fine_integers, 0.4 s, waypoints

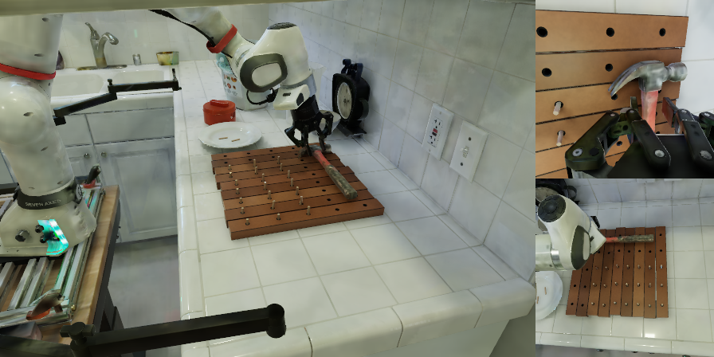R 678 43 57, 31 0 -95, 95 0 31, 38. Camera 344 -796 500, 19 83 -52, 97 -23 0
67760,4275,5726,20491,20498,3202,3769

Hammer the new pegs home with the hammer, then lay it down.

68526,4302,4271,20478,20586,3318,3720
